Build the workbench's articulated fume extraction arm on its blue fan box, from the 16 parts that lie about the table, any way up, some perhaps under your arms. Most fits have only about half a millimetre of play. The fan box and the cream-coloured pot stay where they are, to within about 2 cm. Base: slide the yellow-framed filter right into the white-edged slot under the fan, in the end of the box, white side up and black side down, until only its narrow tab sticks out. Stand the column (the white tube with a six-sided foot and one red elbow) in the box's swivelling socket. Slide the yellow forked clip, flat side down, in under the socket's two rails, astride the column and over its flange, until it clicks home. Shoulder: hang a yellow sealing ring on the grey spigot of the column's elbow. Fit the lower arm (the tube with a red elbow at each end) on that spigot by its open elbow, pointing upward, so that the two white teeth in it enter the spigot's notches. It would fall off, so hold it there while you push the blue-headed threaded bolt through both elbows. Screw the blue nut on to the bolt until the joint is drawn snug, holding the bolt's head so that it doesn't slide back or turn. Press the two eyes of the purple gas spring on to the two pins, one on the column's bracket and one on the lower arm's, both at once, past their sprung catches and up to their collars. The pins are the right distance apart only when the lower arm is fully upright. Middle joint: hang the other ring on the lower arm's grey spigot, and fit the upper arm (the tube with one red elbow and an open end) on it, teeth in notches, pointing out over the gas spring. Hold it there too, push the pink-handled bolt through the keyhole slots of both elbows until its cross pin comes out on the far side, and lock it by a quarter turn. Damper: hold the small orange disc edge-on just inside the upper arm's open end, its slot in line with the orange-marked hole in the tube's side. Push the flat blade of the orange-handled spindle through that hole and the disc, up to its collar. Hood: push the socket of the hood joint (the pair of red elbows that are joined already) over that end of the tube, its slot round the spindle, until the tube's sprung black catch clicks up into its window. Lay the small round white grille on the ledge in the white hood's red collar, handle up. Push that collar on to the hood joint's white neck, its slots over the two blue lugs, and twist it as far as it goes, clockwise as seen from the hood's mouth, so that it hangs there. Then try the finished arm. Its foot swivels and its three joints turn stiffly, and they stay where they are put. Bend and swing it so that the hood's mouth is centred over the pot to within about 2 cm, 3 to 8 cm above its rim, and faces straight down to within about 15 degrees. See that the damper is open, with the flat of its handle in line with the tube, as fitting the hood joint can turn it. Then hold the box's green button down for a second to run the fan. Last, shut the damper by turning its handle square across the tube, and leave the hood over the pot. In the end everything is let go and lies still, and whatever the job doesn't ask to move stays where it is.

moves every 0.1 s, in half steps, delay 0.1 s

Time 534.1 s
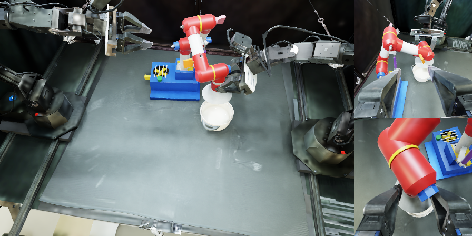C558 R531647371423562513524510597041 L485610380595530510511498401048

R510546497502496494490
R510544497500496494490
R510544497498496493490
R511544498498496493490
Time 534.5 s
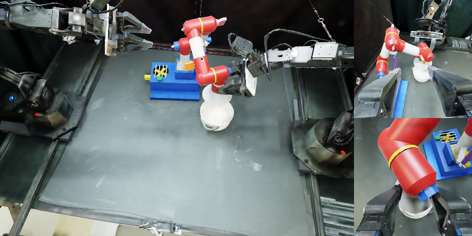C558 R531650371422560514522506597041 L485610380595530510511498401048

R511546498500496494490
R510540497498498493490
R510536495495498492490
R508532495495498492490
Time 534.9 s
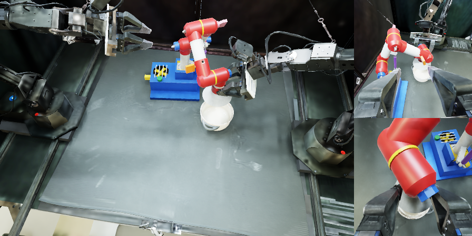C558 R532652372421559515521503598041 L485610380595530510511498401048

R508530495495500492490
R508530495495500492490
R508530495495498492490
R506522496496498494490
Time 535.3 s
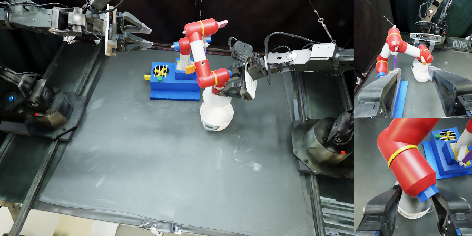C558 R532653372422561514521504598041 L485610380595530510511498401048

R506516496
R503508499
hold
hold
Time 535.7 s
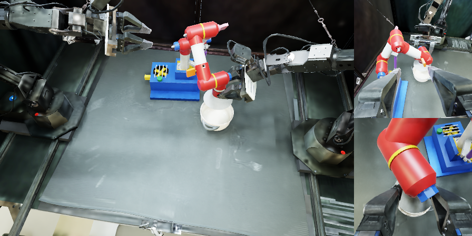C558 R533656372423562513520505598041 L485610380595530510511498401048

hold
hold
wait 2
R500498500500500500517
R500500500500500500517
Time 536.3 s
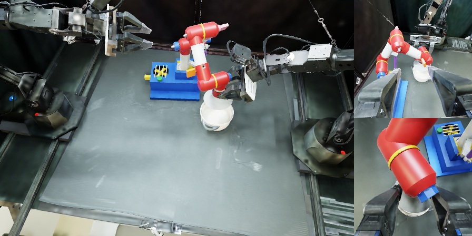C558 R533656372423563513520505598042 L485610380595530510511498401048

R500498500500502500514
R497492503
R497492503
R497492501
